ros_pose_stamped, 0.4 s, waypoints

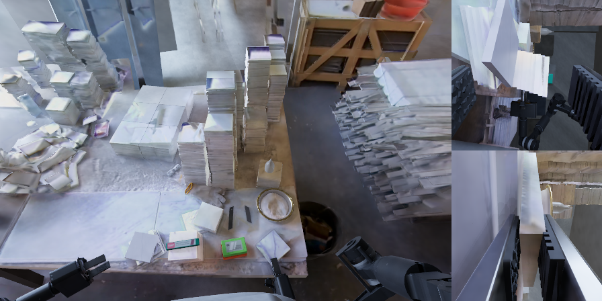R 306 -209 9, 100 8 -3, 3 1 100, 10. L 344 394 96, 46 -87 -15, 7 -13 99, 57. Camera 37 -27 1029, 63 -4 -78, -10 -100 -3
right_pose: {position: {x: 0.3064, y: -0.2093, z: 0.0088}, orientation: {x: 0.485, y: 0.529, z: 0.510, w: 0.474}}
right_gripper: {position: 0.0105}
left_pose: {position: {x: 0.3440, y: 0.3938, z: 0.0964}, orientation: {x: 0.734, y: 0.184, z: 0.157, w: 0.635}}
left_gripper: {position: 0.0571}

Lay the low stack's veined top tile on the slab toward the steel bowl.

right_pose: {position: {x: 0.3053, y: -0.2092, z: 0.0079}, orientation: {x: 0.485, y: 0.529, z: 0.510, w: 0.474}}
right_gripper: {position: 0.0257}
left_gripper: {position: 0.0577}
